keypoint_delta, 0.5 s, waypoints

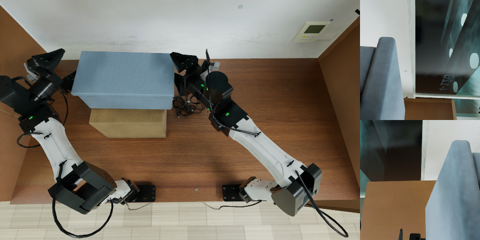R -13 487 383, -65 4 76, 2 100 -4, 94. L -355 477 388, 49 0 87, -2 -100 1, 94. Camera 902, 0 93 37, 100 0 0

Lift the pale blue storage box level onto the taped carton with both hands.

R501528466509500506508500506 L501544458497503504512502491
